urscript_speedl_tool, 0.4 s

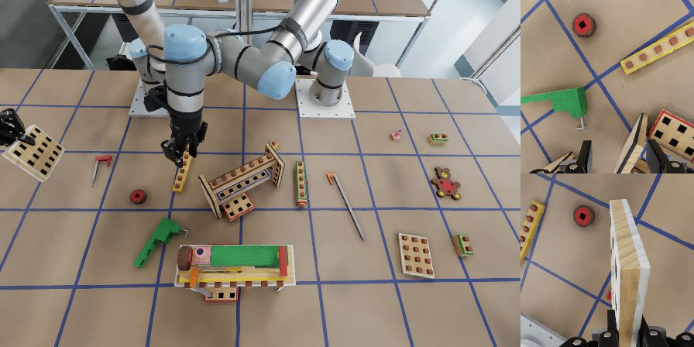R -569 517 372, 20 96 20, -85 27 -45, 17. L -180 568 369, -17 96 -21, 51 27 81, 51. Camera 809, 4 87 50, 100 -4 0

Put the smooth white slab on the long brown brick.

speedl(in_tool([0.034, -0.043, -0.004, 0.07, 0.21, -0.27]), a=5) # right
rq_move(255) # right
speedl(in_tool([0.005, -0.018, -0.027, 0.02, 0.26, -0.20]), a=5) # left
rq_move(109) # left
